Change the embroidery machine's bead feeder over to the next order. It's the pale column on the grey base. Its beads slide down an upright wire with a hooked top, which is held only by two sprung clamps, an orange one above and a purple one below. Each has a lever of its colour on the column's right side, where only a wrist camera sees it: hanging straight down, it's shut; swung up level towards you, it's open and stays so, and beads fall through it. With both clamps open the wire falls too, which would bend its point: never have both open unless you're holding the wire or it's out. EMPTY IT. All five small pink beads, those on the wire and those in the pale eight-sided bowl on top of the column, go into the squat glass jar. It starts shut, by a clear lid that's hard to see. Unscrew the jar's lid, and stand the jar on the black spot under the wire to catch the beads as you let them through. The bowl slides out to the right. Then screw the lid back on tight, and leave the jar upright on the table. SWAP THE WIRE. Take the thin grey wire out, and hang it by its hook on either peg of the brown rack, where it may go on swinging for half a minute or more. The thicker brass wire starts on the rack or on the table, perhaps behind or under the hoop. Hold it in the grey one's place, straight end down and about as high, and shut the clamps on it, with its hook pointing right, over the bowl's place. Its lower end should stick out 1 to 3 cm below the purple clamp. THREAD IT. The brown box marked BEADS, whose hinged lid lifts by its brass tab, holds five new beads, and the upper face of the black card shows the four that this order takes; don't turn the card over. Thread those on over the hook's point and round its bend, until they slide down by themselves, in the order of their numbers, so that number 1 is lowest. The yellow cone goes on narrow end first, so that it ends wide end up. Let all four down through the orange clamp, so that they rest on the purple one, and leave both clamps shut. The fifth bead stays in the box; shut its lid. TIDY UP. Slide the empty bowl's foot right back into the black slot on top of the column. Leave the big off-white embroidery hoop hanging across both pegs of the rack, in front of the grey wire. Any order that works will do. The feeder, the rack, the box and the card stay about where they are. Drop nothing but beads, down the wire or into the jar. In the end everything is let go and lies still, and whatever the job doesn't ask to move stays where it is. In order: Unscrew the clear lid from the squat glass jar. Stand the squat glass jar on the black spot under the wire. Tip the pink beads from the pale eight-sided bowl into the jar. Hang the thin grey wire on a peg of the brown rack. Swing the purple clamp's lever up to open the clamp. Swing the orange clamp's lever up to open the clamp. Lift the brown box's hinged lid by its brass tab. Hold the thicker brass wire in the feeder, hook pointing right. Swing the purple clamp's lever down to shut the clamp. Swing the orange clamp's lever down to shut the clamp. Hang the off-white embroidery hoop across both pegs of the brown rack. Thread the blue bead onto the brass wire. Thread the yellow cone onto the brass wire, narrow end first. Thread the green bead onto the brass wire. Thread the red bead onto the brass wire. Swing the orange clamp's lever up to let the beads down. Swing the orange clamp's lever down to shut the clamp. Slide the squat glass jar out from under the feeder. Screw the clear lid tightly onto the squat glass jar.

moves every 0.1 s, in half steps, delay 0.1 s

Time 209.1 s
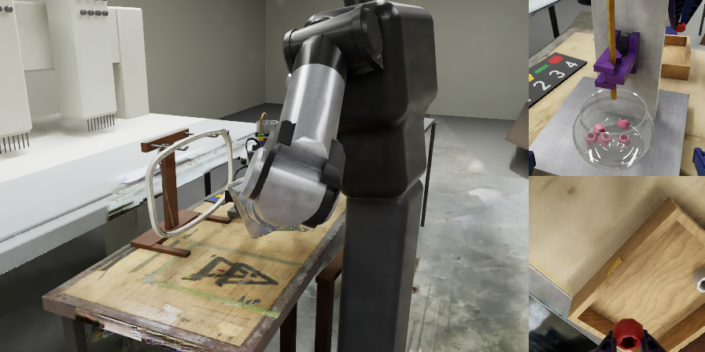C518 R524612602496600508409500458016e577507623 L497604538504521598600500496095e509557412

R442420453470516500500
R444424457469516499500
R443428464469518499500
R445436470467516499500
